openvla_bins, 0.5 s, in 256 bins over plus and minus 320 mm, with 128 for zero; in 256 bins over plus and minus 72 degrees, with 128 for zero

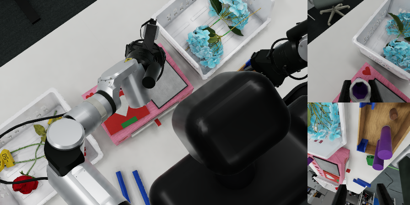R 313 -81 1183, -48 29 83, 73 66 18, 47. L -18 -172 1194, 15 -50 86, 97 22 -5, 28. Camera 1354, 0 -19 -98

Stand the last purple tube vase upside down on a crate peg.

118 122 117 141 97 121 133 131 128 114 124 143 118 0
